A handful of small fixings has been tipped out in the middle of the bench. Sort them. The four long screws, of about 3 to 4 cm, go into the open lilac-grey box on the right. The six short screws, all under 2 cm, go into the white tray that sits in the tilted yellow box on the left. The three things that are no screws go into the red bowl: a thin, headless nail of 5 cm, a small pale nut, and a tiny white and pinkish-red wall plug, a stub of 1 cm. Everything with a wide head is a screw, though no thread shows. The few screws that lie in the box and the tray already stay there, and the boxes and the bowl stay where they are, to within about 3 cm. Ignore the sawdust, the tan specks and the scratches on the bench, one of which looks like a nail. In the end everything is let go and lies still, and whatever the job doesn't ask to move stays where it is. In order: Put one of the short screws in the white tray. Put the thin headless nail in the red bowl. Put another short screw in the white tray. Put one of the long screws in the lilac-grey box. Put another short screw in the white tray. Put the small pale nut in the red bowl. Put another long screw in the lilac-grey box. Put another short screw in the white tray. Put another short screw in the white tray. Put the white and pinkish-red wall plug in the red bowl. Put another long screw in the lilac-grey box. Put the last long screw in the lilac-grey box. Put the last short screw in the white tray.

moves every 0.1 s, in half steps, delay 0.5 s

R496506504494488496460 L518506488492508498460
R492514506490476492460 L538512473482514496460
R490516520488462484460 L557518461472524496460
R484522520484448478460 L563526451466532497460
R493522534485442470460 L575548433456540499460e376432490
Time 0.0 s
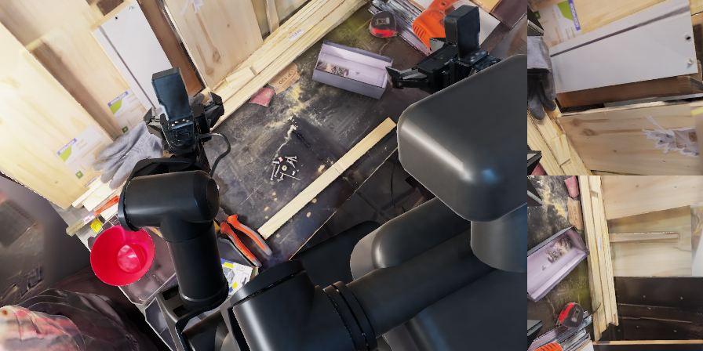C574 R570687369454558567583500556107e634682278 L459689344478558578596499527106e482683235

R495526540487440466464 L589560421448544501466e386428506
R487528534489436466479 L589574419446544505482e406432520
R489530532493434464491e533340659 L583580427450542507493e431442535
R495532536499434460500e492362636 L573582439458538509500
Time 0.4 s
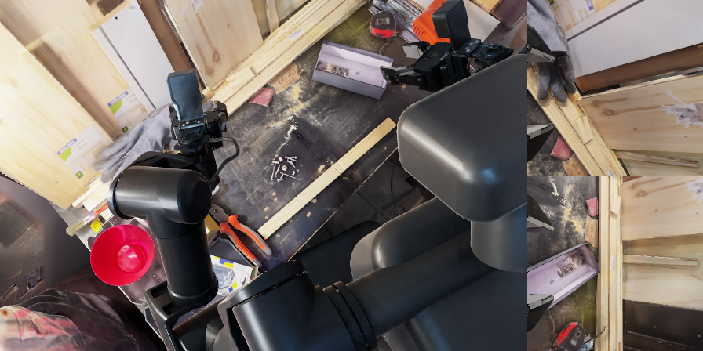C574 R565692367443569544563503578055e642676296 L470692338491570571599499513053e474679236

R495530538503434458500e456398611 L569582447464534511500
R489522534505438464500e445432583 L561574455470530511500e491486550
R485518530507444470500e445452563 L553566461476524508500e495486546
R486510522508464480500 L530548476484516508500
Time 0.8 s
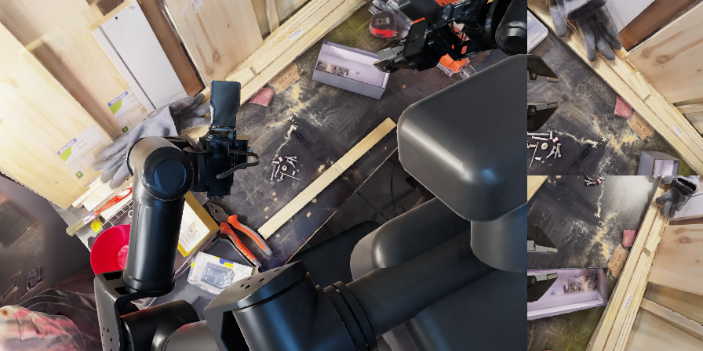C574 R561699371447584509522503598020e653656328 L488705323508590543599499483020e458669239

R490506514506478488500 L522534484490510504500
R494500508504488496500 L508516494496506502500
R496500502 L502506498e490488508
Le488486506
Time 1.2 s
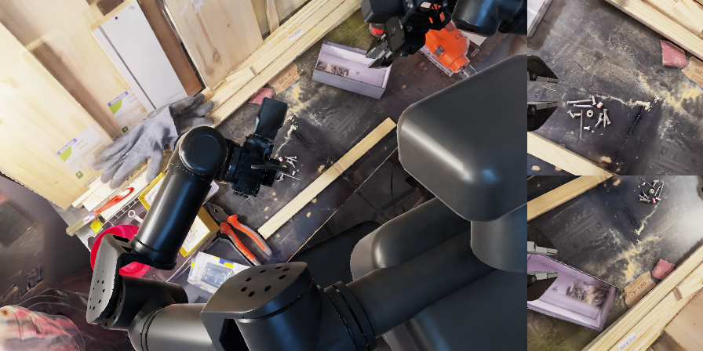C574 R560706376470595492479501598020e647640346 L501720313508597521593500464020e455666247

L496498500
hold
hold
hold
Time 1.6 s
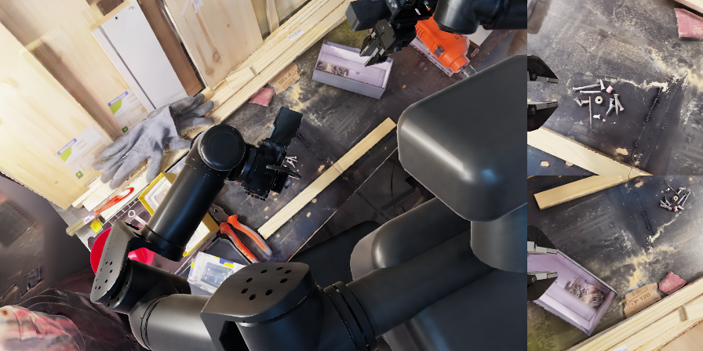C574 R559706378475597492469500595020e643637350 L504725311508598516591499459020e456665250

hold
L514504510510494496505
L528506520520488492506
L550508523530484485500e511518444
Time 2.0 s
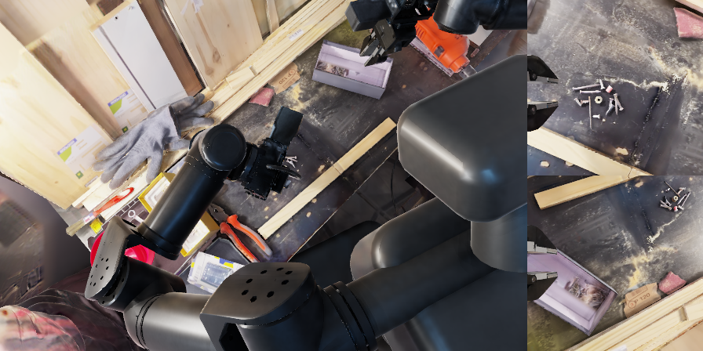C574 R559706378475597492469500595020e643637350 L504724311508598516591500459020e455665250

L562512529540480483500e511518430
L554516519534484487491
L552518507526488490491
L534518505516492494494
L524518496508496494500
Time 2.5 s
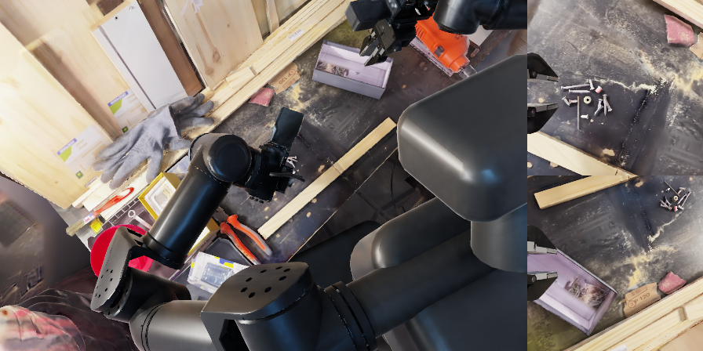C574 R559706378475597492469500595020e643637350 L508726317510594531594501467025e457667244

L508510500
L504504496
hold
hold
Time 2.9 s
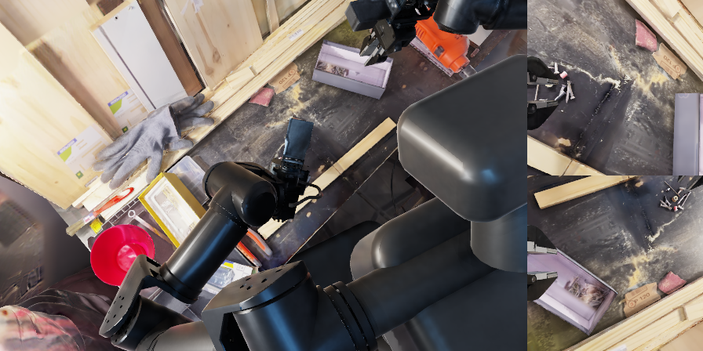C574 R559706378475597492469500595020e643637350 L517728321512585552597501476017e459670234

L500504502
L500510504
L502514506
L502512508
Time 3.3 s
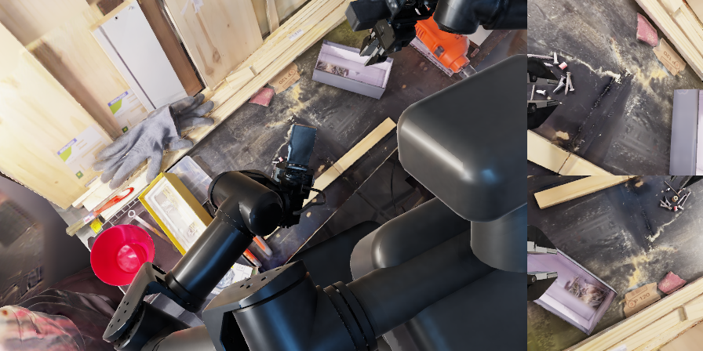C574 R559706378475597492469500595020e643637350 L518730321513584553597500477017e460671232

L502512508
L502512508
L502508504
L502508504
L500510504
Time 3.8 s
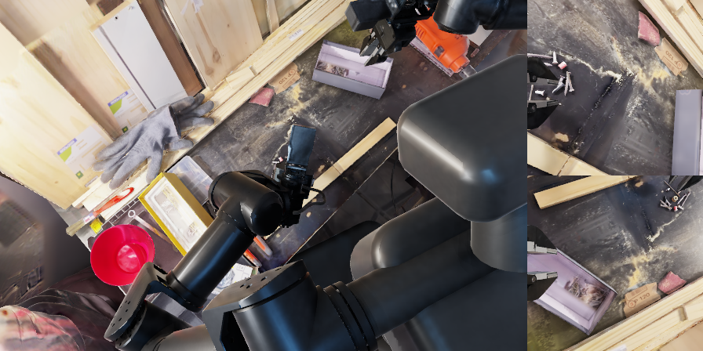C574 R559706378475597492469500595020e643637350 L518732322513584553597500477017e461671233

L502512504
L502514504
L502514504
L500510502
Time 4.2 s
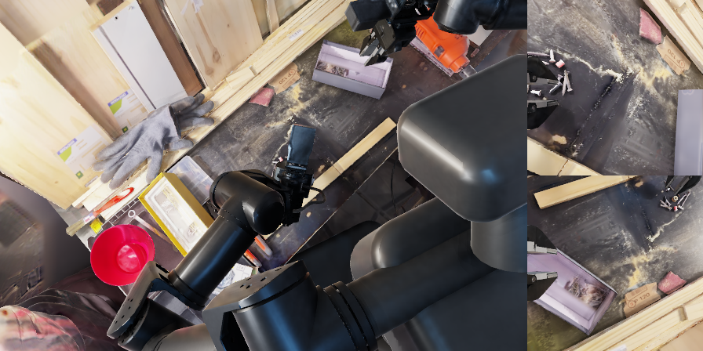C574 R559706378475597492469500595020e643637350 L518734322512584553597500478017e462672233

L500506502
L502504502
L502504502
L502504502
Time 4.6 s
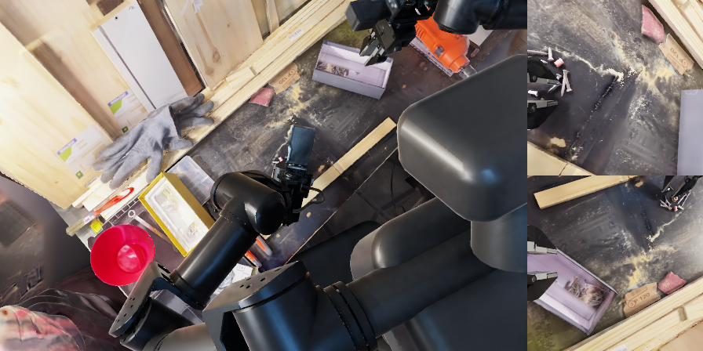C574 R559706378475597492469500595020e643637350 L518737323513584553597500478017e462672233

L500504500
L500504500
L500504500
L500506500
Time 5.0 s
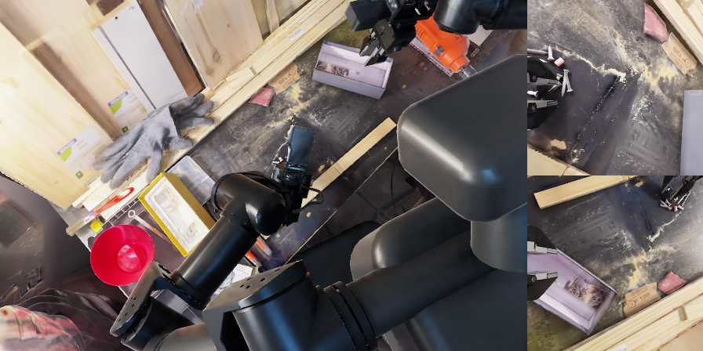C574 R559706378475597492469500595020e643637350 L518737323513584553597500478017e462672234

L500506498
L500500500
hold
hold
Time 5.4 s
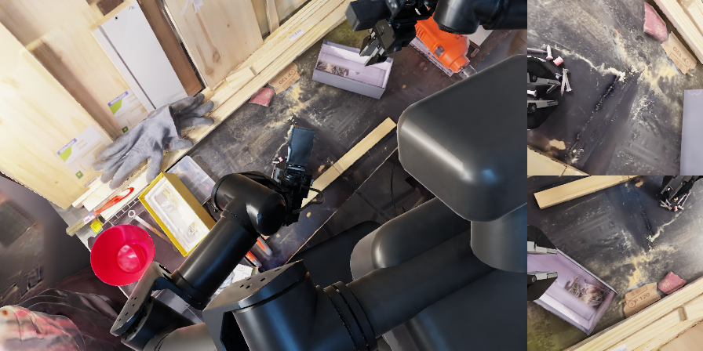C574 R559706378475597492469500595020e643637350 L518738323513583554597500478017e462672234

hold
hold
L500500500502500500483
L500502500502498500483
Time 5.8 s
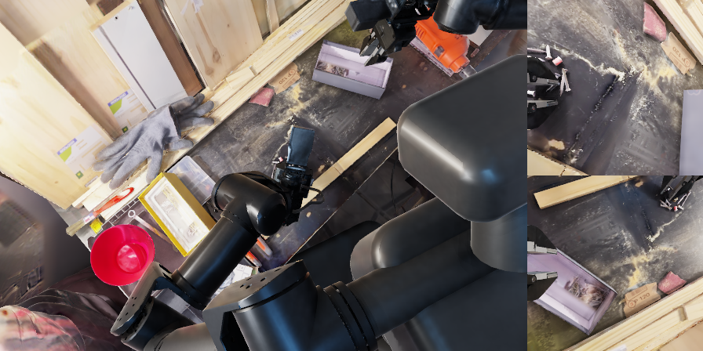C574 R559706378475597492469500595020e643637350 L519738323513584553597500478017e462672234

L500502498500500500492
L500502498500500500495
L500502498500500500495
L500502500500500500495
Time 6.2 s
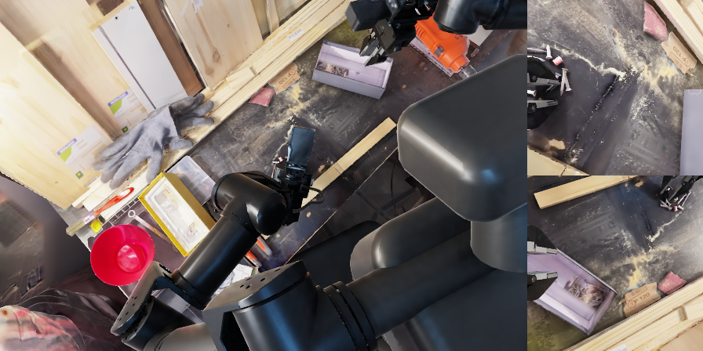C574 R559706378475597492469500595020e643637350 L518738324512583554597500478008e462672234

L494482494496500502495
L488460488492500502495
L464442481482500504495
L441440469472500508495
L436452477476498510495
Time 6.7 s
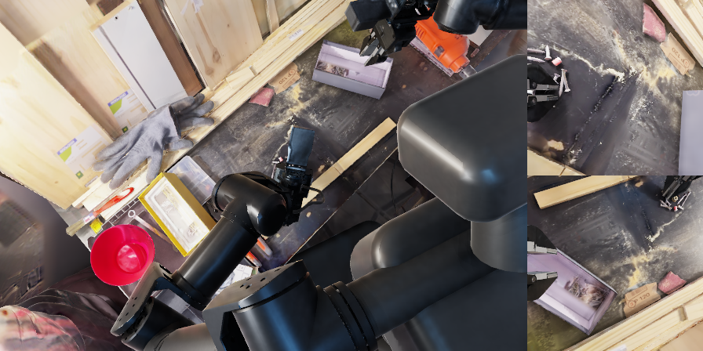C574 R559706378475597492469500595020e643637350 L518738324512583554598500478005e462672234

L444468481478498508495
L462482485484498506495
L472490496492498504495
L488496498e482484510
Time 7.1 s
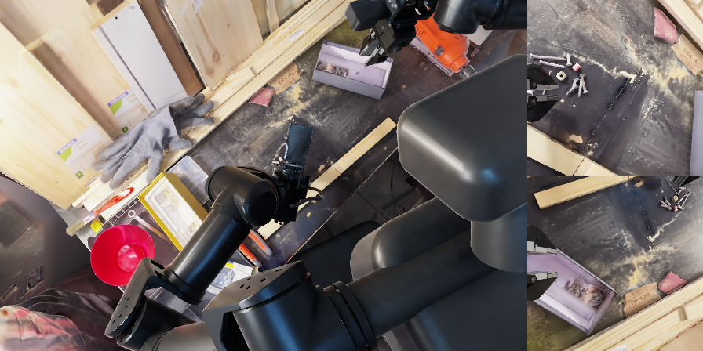C574 R559706378475597492469500595020e643637350 L513729315511591539597499477005e460671236

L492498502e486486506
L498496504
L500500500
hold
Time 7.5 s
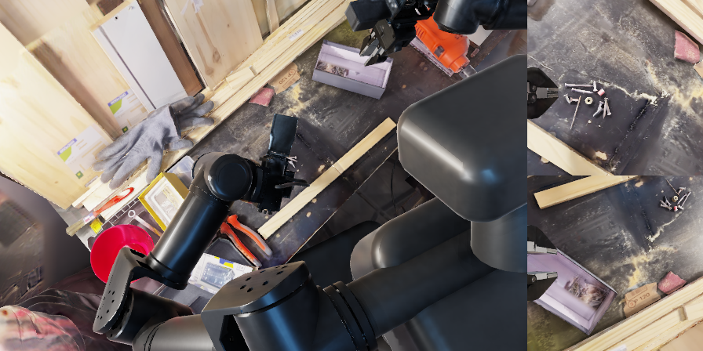C574 R559706378475597492469499595020e643637350 L506725311507596527598499478000e457668240

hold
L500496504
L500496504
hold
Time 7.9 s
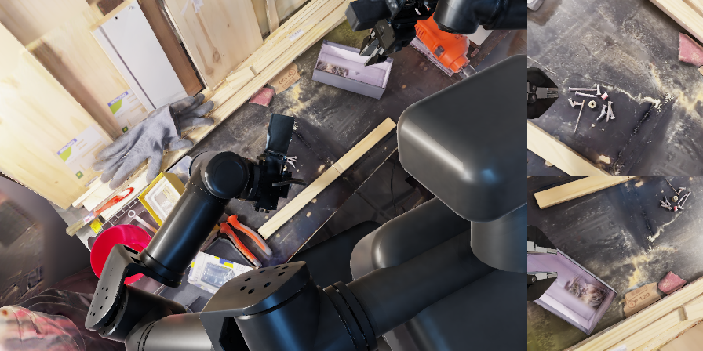C574 R559706378475597492469499595020e643637350 L505726311506596527597500478000e455666240

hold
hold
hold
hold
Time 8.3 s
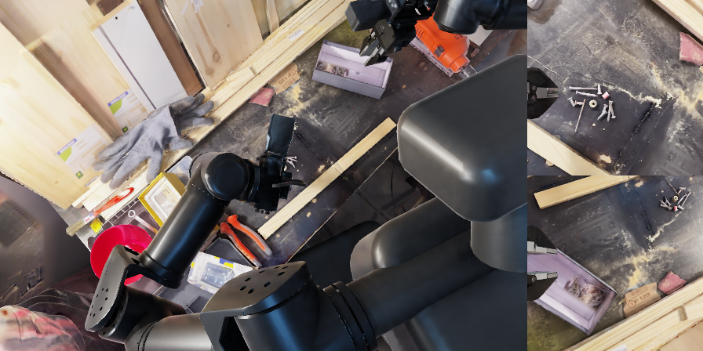C574 R559706378475597492469499595020e643637350 L505726311506596527598500478000e455666239

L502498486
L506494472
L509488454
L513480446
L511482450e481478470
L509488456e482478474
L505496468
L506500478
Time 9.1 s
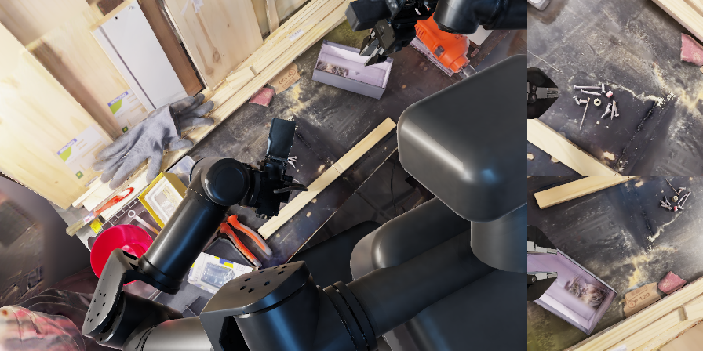C574 R559706378475597492469499595020e643637350 L506724307506596528598500478000e454665236

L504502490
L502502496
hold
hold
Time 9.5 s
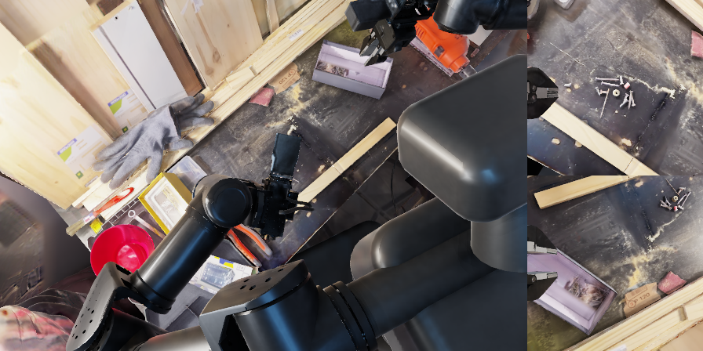C574 R559706378475597492469499595020e643637350 L507721299506596528598500478000e451662231

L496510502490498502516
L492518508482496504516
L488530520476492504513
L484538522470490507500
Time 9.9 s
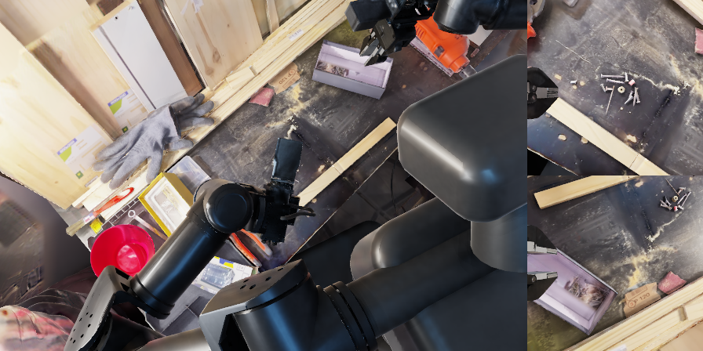C574 R559706378475597492469499595020e643637350 L508721297506596527598500478000e451662232

L486542520474494506500e497492570
L490540516482496504500e491484558
L490526510492498502500
L498514506
L500506502
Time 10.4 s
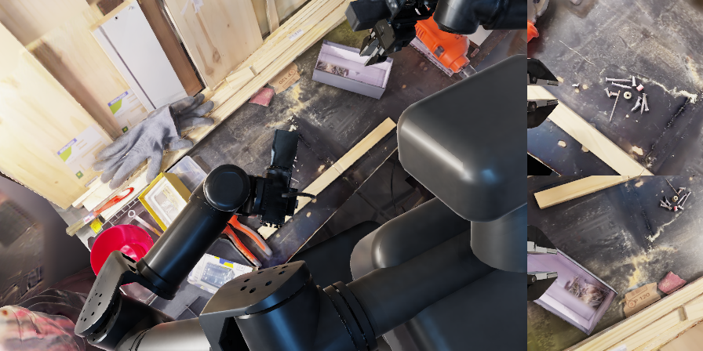C574 R559706378475597492469499595020e643637350 L505726299502600510599500484015e453664239

Le494490510
Le492490510
hold
hold
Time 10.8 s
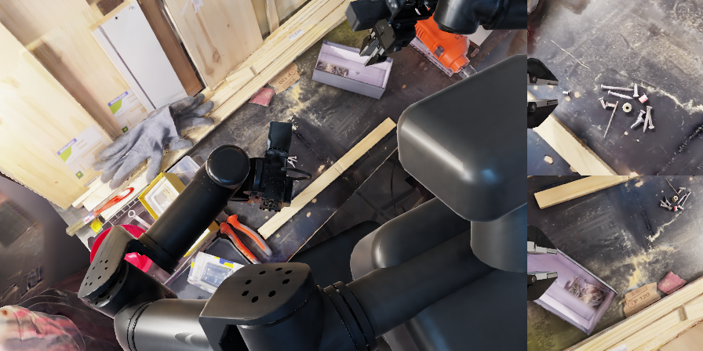C574 R559706378475597492469499595020e643637350 L504732301500600502599500486015e452663247

hold
hold
hold
L500512504
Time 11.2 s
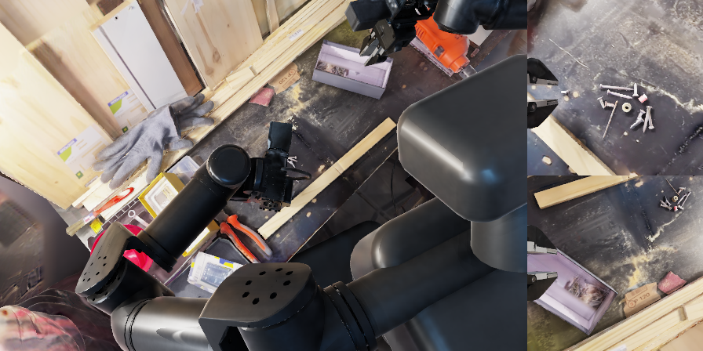C574 R559706378475597492469499595020e643637350 L504732301500600502599500486015e452662248

L500522512
L502524510
L504524506e500496518
L502520502e498494516
L496514502
L498512502
L502510500
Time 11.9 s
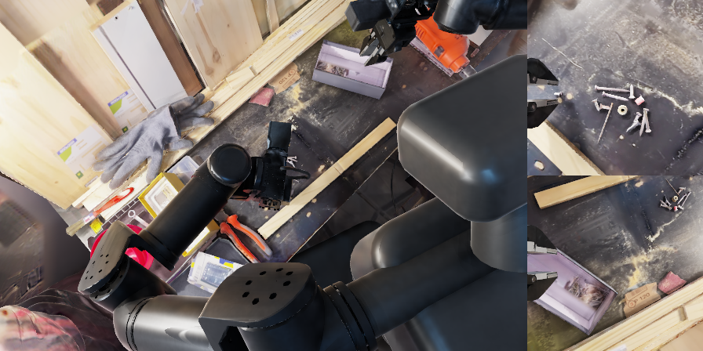C574 R559706378475597492469499595020e643637350 L504736303500600503599500486015e452662249

L504506498498500500484
L502502498498500500484
L502502498498500500493
L502502498498500500495
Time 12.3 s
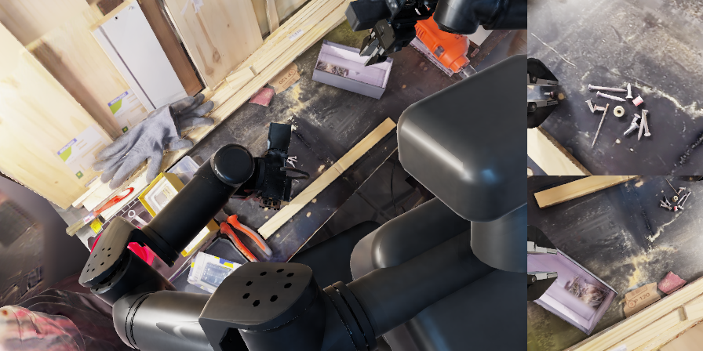C574 R559706378475597492469499595020e643637350 L504739304500600503599500486015e453662251

L502502498498500500495
L500502498500500500495
hold
hold
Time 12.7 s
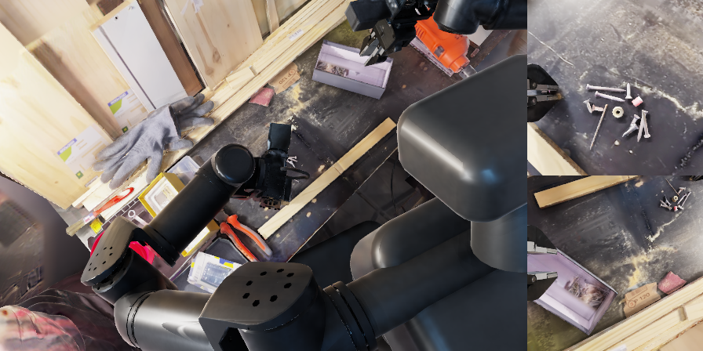C574 R559706378475597492469499595020e643637350 L504740304500600502599500486005e453662251

hold
hold
L498484498
L494466498504500500496
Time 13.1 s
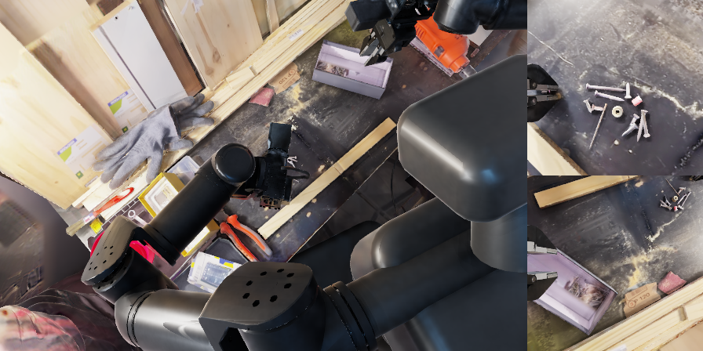C574 R559706378475597492469499595020e643637350 L504740304500600502599500486005e453662251

L480446500518502498495
L466436501528502496495
L462446497528502496495
L464460495528502496495
L476476494520502498495
L486486492510500500495
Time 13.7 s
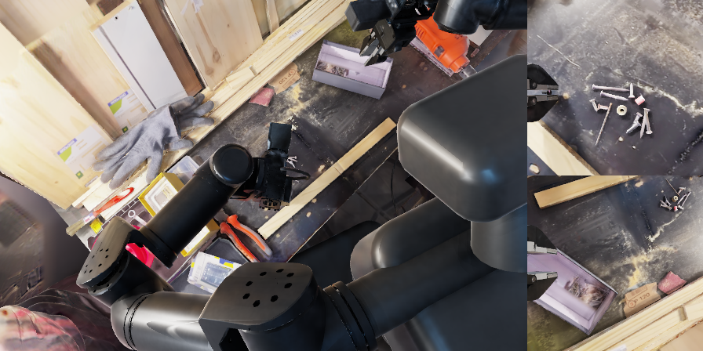C574 R559706378475597492469499595020e643637350 L503734303501600507599500485005e450659247

L496494498
L498498502
L500498504
L500498504
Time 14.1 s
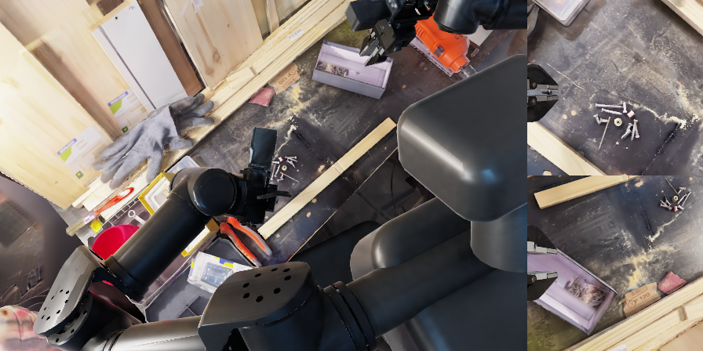C574 R559706378475597492469499595020e643637350 L496726302504597525599500483005e443652236

L500498504
L500496504
hold
hold
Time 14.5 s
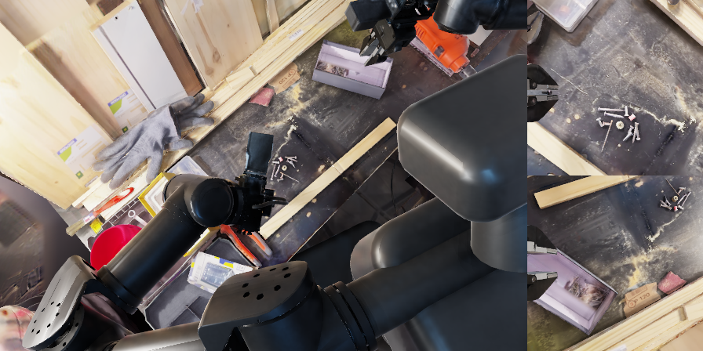C574 R559706378475597492469499595020e643637350 L495725302504596526599500483005e442650233

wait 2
L480494496500508498495
L458488491500514498495
L424472485500520504495
L410460482500526504495
L396448482502528504495
L392440480500528504495
L388440478500528504495
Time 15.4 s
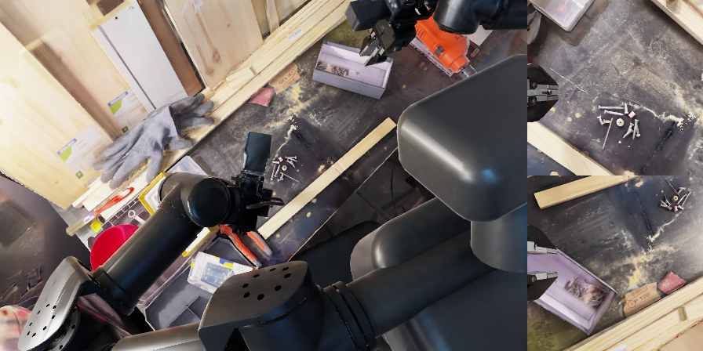C574 R559706378475597492469499595020e643637350 L492724301508596526598498478005e440645231

L388444478500530504495
L400462474500528504495
L414478475500524504495
L438494477496514502495
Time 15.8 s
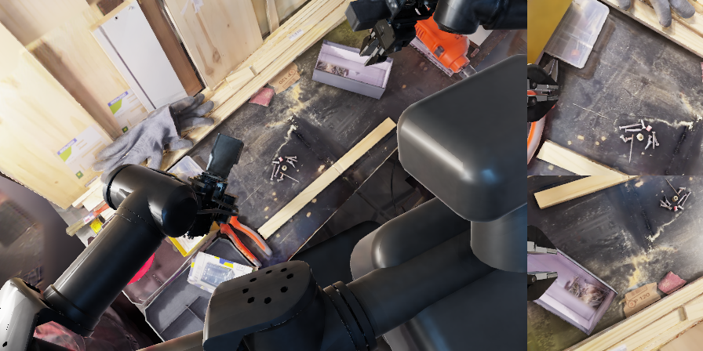C574 R559706378475597492469499595020e643637350 L474715297513596524591498458005e436630222

L456504481496508502495
L478506490
L490504492
L498502496
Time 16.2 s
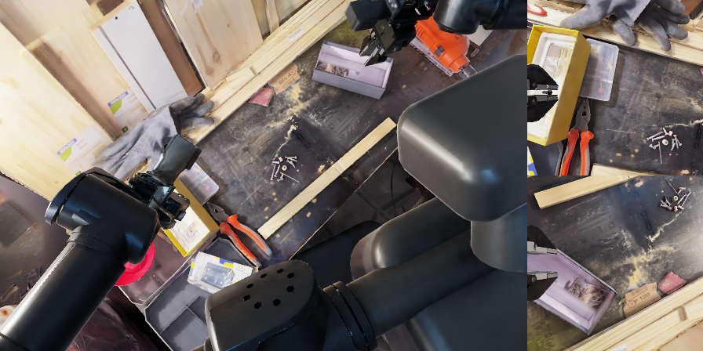C574 R559706378475597492469499595020e643637350 L454706293517596522579500439005e436615213

L498502496
L498502496
L498502496
hold
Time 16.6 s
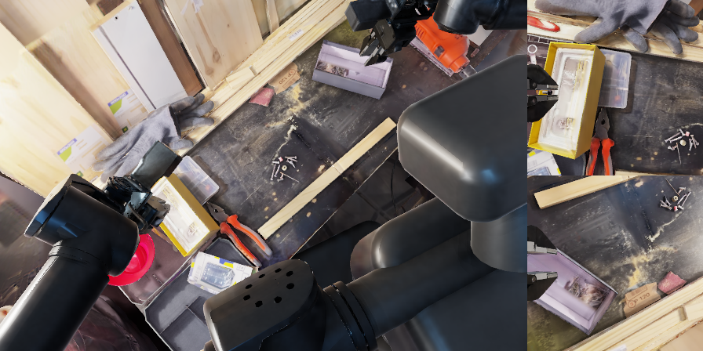C574 R559706378475597492469499595020e643637350 L448706292517597520577500436005e437611210

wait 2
L514514490506500496495
L528528482510500492495
L528558474506500492495
L522578480504500492495
L516578486
L508568492
L504544498
L504526498
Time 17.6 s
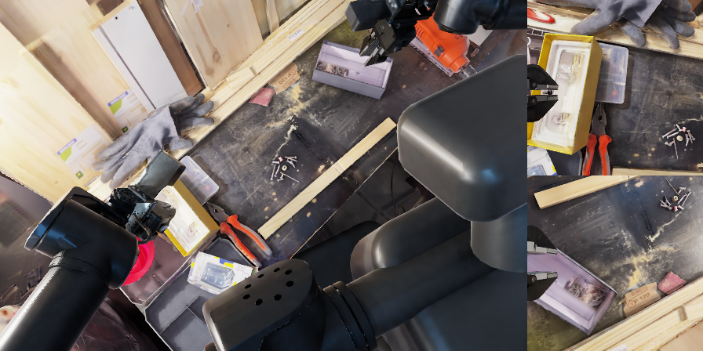C574 R559706378475597492469499595020e643637350 L451711289520595526577501436005e437611209

L502512502
L502504502
hold
hold
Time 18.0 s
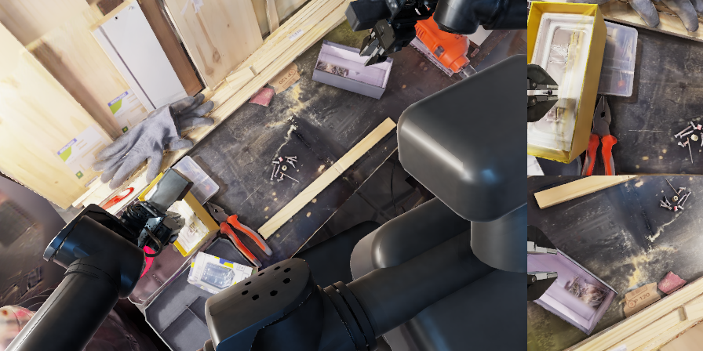C574 R559706378475597492469499595020e643637350 L453725287522594526577499436005e437616210

L500500502502500500514
L500500502502500500510
L498474500500500502507
L498446500
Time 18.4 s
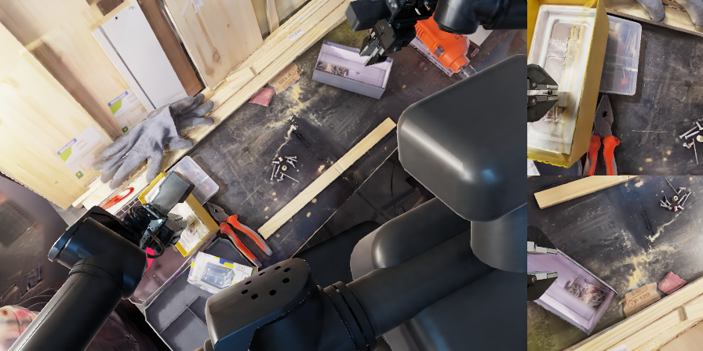C574 R559706378475597492469499595020e643637350 L453726287522594525577499436005e437617211

L524422516500482502500
L550414527498464502500
L575444545500456502500
L561478539500464504500
L567494537500466500500
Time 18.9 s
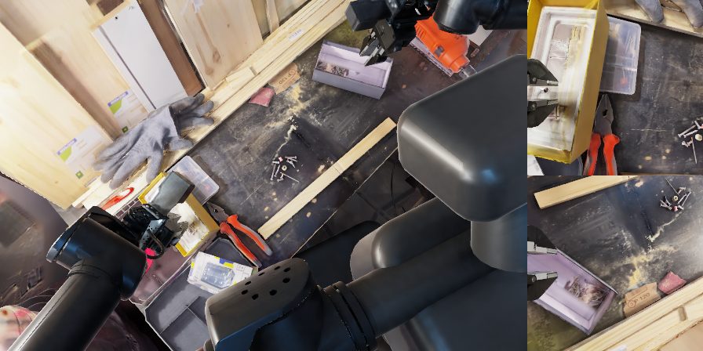C574 R559706378475597492469499595020e643637350 L453721287522594526577500436014e437616211

L559494531498464502500
L571504535496460498500
L558506529496464500500
L579514531494454498500
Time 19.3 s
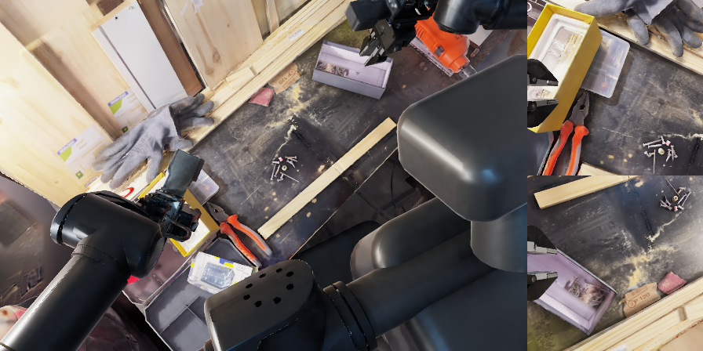C574 R559706378475597492469499595020e643637350 L465711292512595528592500462014e436617214

L560512523496462498500
L588526525494454494500
L605532540492430496500
L643550538490426488500
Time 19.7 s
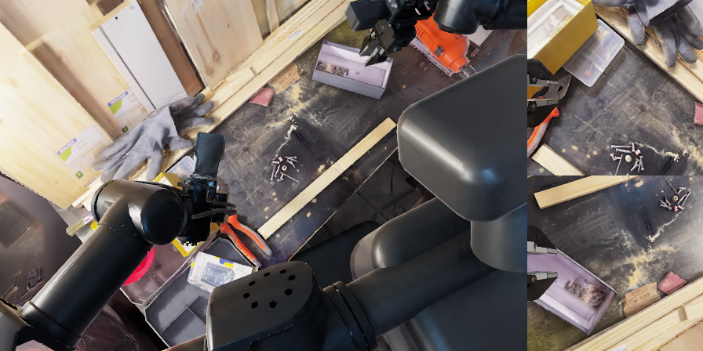C574 R559706378475597492469499595020e643637350 L477711298502596527599501490014e436630223

L639558540490424488500e576602607
L621562532490436488500
L593562532492446496500e548518635
L560550523496468500500e540512593
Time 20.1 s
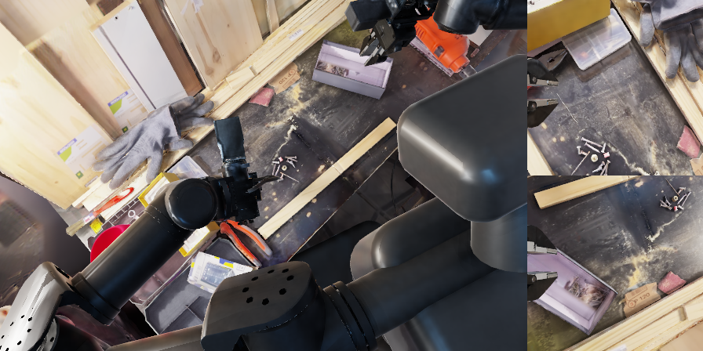C574 R559706378475597492469499595020e643637350 L492715306490597523595502532014e441646234

L532536513500484502500
L512518506500492500500
L506508498
hold
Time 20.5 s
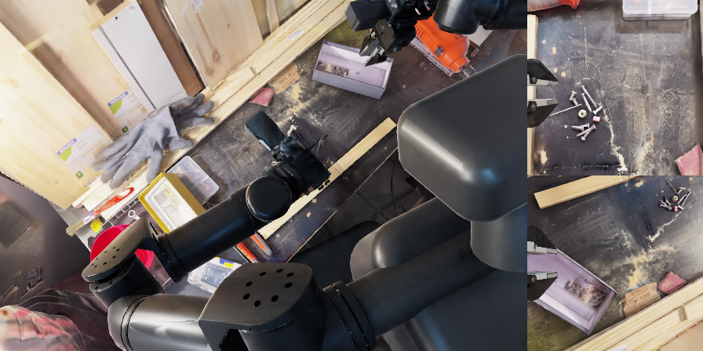C574 R559706378475597492469499595020e643637350 L515727313489599511567499574014e453662251

hold
hold
L496512502
L490524506
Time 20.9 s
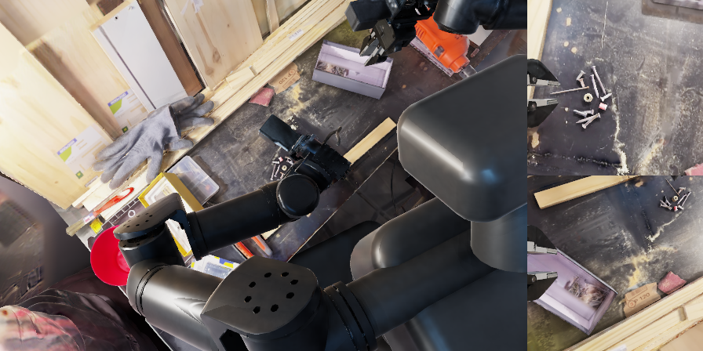C574 R559706378475597492469499595020e643637350 L520732315488599510562499578014e458665260

L490526504
L492524502e496490516
L498520500e496488522
L498514504
L500510502
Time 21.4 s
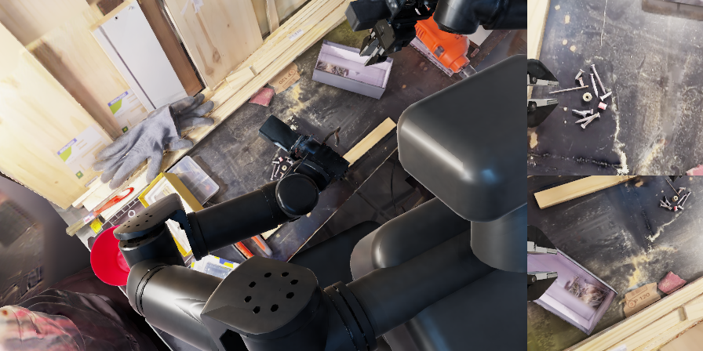C574 R559706378475597492469499595020e643637350 L519734316488599510563499578014e458664261

L500508500
L502506500500500500486e498492514
L502502500500500500486e498492514
L500500500500500500504
